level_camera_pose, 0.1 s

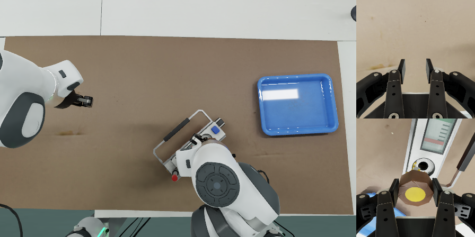R 106 646 -18, 14 98 14, -81 3 59, 49. L -326 643 124, 0 100 0, 99 0 -16, 36. Camera 867, 0 99 11, 100 0 0
R527662245514598514419503559049 L418661281500600500599500484036

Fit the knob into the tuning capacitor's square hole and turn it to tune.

R524662249515597517419503558009
